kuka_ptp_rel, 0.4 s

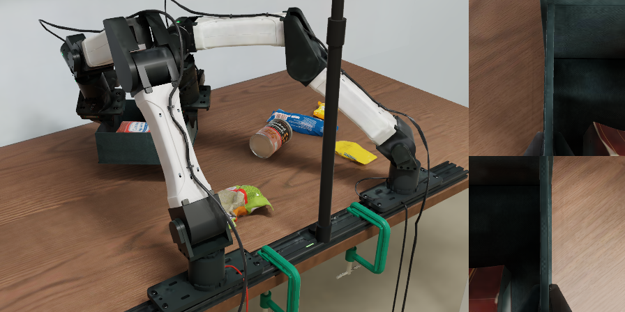R joints 44 140 134 -82 23 83, 392 33 118, 29 -27 -92, -64 -77 2, 3. L joints -1 124 99 -37 21 32, 520 177 114, 43 -36 -83, -63 -78 1, 3. Camera -642 653 696, 71 -51 -49, -59 -81 0

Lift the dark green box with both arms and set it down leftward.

R: PTP_REL {A1 0.61, A2 -0.72, A3 -8.14, A4 7.32, A5 0.05, A6 -0.44}
R: GRIP(0.0)
L: PTP_REL {A1 0.72, A2 0.59, A3 -6.32, A4 7.14, A5 -0.24, A6 -0.25}
L: GRIP(0.0)
